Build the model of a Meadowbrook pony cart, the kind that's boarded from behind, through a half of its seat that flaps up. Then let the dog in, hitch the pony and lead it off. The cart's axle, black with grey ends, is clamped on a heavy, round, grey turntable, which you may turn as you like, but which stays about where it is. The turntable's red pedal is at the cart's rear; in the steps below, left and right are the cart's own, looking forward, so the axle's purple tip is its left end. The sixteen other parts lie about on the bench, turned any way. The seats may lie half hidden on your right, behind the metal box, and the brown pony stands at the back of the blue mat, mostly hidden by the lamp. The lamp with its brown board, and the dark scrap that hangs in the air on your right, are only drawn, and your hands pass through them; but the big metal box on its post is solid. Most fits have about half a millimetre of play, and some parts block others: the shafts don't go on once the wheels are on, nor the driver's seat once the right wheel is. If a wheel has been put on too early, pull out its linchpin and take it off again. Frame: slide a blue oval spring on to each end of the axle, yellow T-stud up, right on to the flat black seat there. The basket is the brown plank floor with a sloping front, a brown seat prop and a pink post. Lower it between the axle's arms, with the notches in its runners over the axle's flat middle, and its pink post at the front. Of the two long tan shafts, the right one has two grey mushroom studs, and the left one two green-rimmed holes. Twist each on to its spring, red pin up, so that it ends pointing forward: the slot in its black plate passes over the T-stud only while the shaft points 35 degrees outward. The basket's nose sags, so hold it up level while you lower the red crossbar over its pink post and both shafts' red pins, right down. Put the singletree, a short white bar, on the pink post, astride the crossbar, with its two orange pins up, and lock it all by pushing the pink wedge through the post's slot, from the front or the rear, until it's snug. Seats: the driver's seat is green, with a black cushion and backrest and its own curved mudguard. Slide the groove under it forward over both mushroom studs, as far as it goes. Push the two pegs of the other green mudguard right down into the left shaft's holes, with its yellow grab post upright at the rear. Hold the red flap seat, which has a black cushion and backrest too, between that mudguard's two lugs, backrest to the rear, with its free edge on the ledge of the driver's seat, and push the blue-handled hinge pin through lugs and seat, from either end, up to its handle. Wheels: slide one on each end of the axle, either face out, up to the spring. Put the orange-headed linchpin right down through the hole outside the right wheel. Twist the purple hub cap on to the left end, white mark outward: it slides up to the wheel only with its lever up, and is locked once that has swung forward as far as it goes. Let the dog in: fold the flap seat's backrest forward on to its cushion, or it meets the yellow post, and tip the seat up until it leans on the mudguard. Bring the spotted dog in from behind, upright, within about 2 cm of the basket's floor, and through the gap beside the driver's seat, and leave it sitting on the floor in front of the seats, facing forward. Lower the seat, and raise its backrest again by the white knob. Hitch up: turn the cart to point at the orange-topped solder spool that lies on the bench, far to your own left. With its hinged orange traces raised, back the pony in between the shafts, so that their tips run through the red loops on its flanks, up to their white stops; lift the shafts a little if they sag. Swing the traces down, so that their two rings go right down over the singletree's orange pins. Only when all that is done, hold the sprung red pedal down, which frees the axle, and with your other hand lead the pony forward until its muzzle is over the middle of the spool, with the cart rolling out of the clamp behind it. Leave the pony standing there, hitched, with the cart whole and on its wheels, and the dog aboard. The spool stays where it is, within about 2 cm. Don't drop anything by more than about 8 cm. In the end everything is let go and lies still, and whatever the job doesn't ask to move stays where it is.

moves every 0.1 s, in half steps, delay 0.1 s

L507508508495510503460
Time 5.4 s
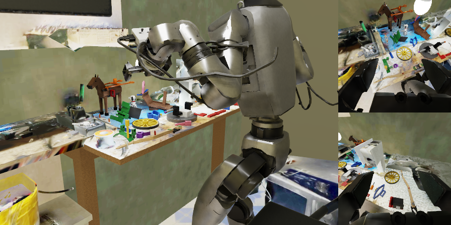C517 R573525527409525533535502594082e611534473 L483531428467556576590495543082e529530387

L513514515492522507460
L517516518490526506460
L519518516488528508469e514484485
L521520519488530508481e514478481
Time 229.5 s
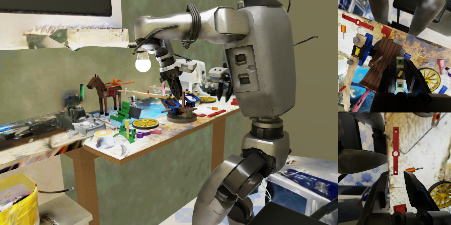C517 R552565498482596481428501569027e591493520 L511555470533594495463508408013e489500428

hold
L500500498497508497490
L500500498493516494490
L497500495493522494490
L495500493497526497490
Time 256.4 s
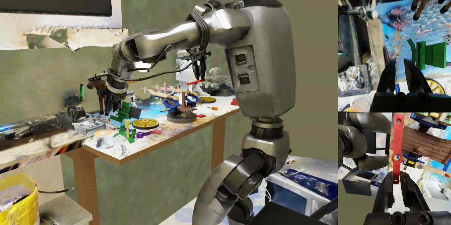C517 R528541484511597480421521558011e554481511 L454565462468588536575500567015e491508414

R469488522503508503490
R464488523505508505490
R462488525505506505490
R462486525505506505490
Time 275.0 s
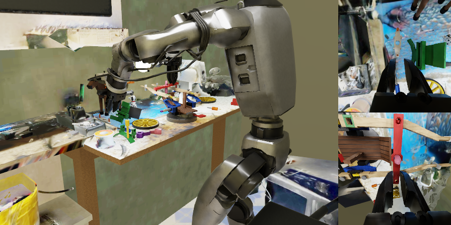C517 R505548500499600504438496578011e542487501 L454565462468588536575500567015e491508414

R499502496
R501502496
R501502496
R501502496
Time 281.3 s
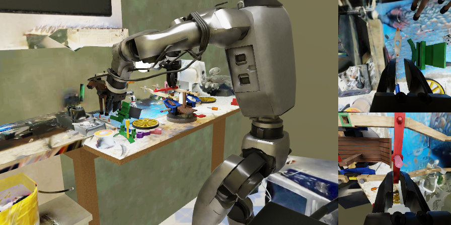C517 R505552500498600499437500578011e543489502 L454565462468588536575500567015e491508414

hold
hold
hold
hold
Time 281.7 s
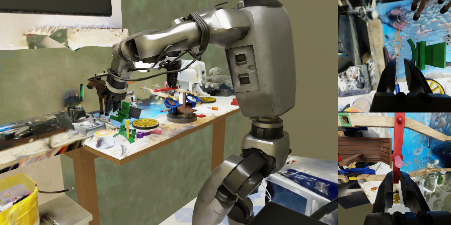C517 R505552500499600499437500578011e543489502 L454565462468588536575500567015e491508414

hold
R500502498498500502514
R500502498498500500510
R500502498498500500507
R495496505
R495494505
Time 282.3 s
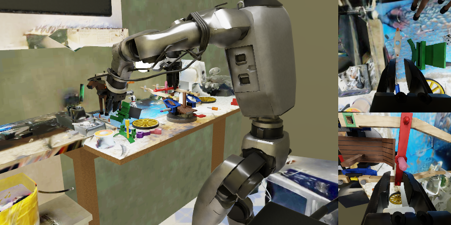C517 R505553499500600497436503577021e543490502 L454565462468588536575500567015e491508414

R497494505
R497482505
R497470505
R496462509
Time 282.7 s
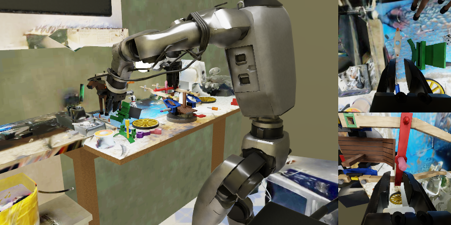C517 R506552499501600496436504577021e543489502 L454565462468588536575500567015e491508414

R494458511505502505500
R493456515507504506500
R493454515507504506500
R493468515507504506500
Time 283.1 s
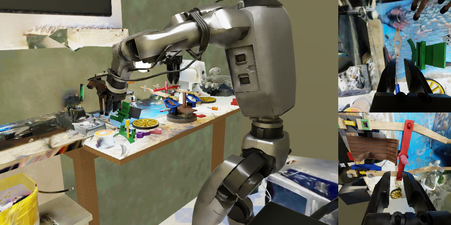C517 R506547498501600495435504576021e543486502 L454565462468588536575500567015e491508414

R492478517507504506500
R493486515505504505500
R490486516505504505500
R490488516507504508500
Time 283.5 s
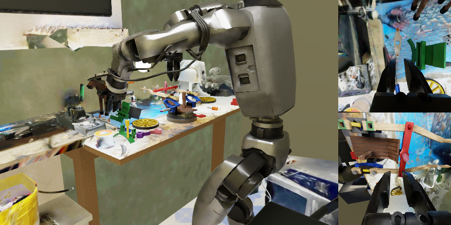C517 R506545498502600495435505576021e543484502 L454565462468588536575500567015e491508414

R490488518507506508500
R490488518507504508500
R490488516507504506500
R490488518507504506500
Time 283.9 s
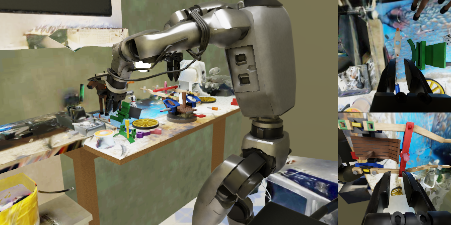C517 R506545498502600495435505576021e543484502 L454565462468588536575500567015e491508414

R490488518507504506500
R488488518507504508500
R488488518507504508500
R488488518507504508500
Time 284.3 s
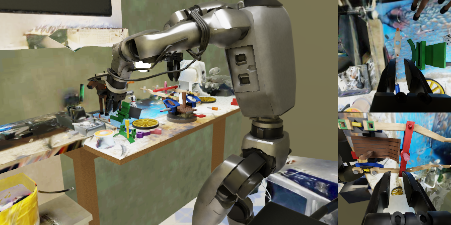C517 R507545498503600495435506576021e543484502 L454565462468588536575500567015e491508414

R490494518507504508479
R489500522507504508479
R491504525507504508491
R491504525507504508500
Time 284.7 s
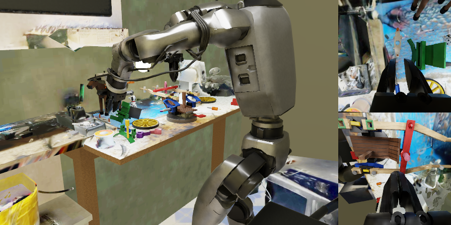C517 R507546498503600494436506576000e543485502 L454565462468588536575500567015e491508414

R490502527509504508500
R490502527509504508500
R490500527509504506500
R490498527509504506500
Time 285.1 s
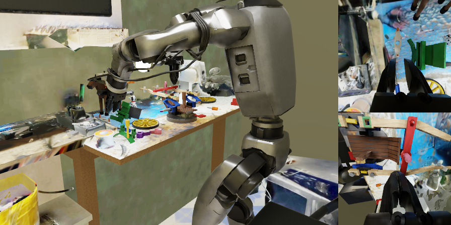C517 R507549498503600494436507576000e544487503 L454565462468588536575500567015e491508414

R488498526509504508500
R489500522509502508500
R489500524509502508500
R489498524509502508500
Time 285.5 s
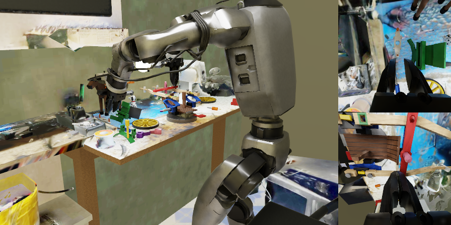C517 R507550499502600494436506576000e544488503 L454565462468588536575500567015e491508414

R489500522509504506500
R489500522509504506500
R487500522509504506500
R489500522509504508500
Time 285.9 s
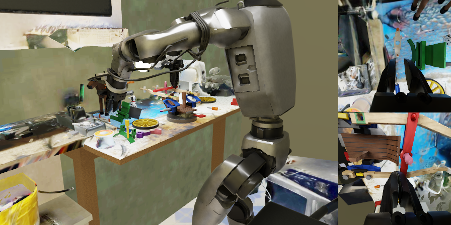C517 R507552499503600494436507576000e543489503 L454565462468588536575500567015e491508414

R487500522509502508500
R489496524509504508500
R487494524510504508500
R487492524510504508500
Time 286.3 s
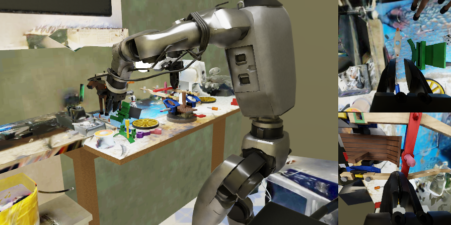C517 R507553499503600493436507576000e543489503 L454565462468588536575500567015e491508414

R487492524510504508500
R487490524509504506500
R489490524509504506500
R489490524511504506500
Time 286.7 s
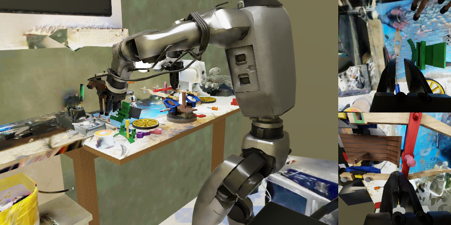C517 R507553499503600493436507577000e543490503 L454565462468588536575500567015e491508414

R489490524510502508500
R488490526510502508500
R489490524510504508500
R489490524509504508500
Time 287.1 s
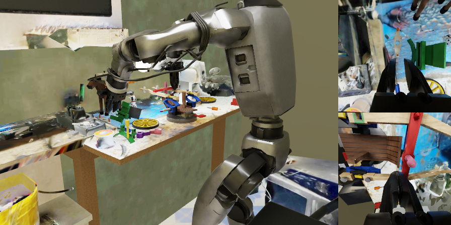C517 R507553499503600494435507576000e543490503 L454565462468588536575500567015e491508414

R489488524509504508500
R489488524509504508500
R491480521509504508500
R494472517509504508500
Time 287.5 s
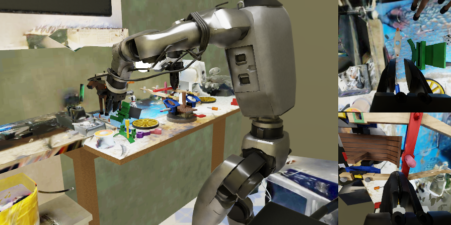C517 R507553499503600494435507576000e543489503 L454565462468588536575500567015e491508414

R493462515509504506500
R493456513507504506500
R491466514507504506500
R493478515505504505500
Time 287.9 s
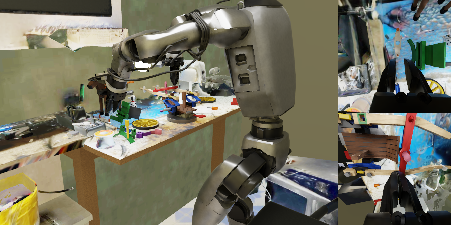C517 R508548499502600496435505576000e544487503 L454565462468588536575500567015e491508414

R491486514507504506500
R490486516507504508500
R490488516507504508500
R489488514507502508500
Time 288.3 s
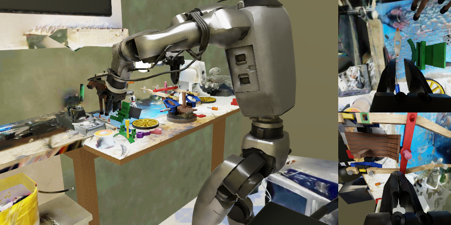C517 R508548499502600495436505576000e544486503 L454565462468588536575500567015e491508414

R488488516507504508500
R488488516507504508500
R488488516507504508500
R490488516507504506500
R490488516505504505500
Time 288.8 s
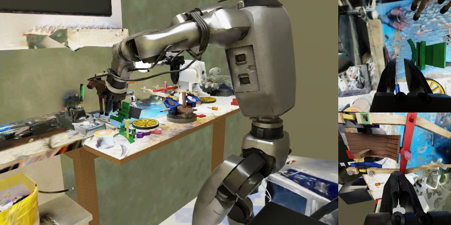C517 R508548499502600495435505576000e544486503 L454565462468588536575500567015e491508414

R490488516507504506500
R490488516507504508500
R488488516507504508500
R488488516507502508500
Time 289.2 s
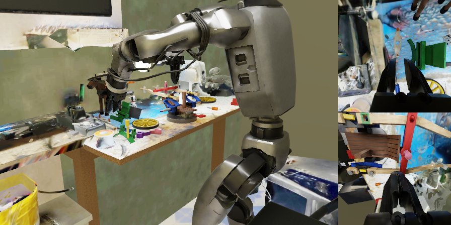C517 R508548499502600495436505576000e544486503 L454565462468588536575500567015e491508414

R490488518507504506500
R490488518507504506500
R484482525510504510500
R477476532512506513500
